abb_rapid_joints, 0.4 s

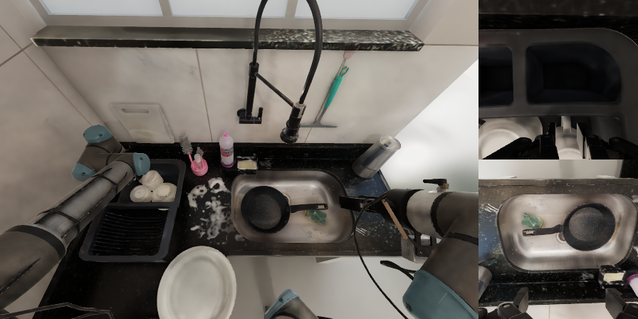R joints 45 -127 111 -94 -70 -41, 373 -361 415, 47 2 -88, 1 100 3, 88. L joints 91 -65 95 -120 -90 -269, 618 452 91, 1 0 -100, 100 0 1, 28. Camera 190 -42 866, 57 -1 -82, 0 -100 1
T_ROB_R: MoveAbsJ [44.8,-126.7,110.5,-93.8,-69.6,-40.5], vmax, fine, tool0;
T_ROB_R: g_MoveTo 87.6;
T_ROB_L: MoveAbsJ [91.0,-65.1,94.8,-120.3,-89.8,-268.8], vmax, fine, tool0;
T_ROB_L: g_MoveTo 27.9;

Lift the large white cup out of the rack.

T_ROB_L: MoveAbsJ [91.2,-64.7,94.8,-120.5,-89.8,-268.7], vmax, fine, tool0;
T_ROB_L: g_MoveTo 28.1;
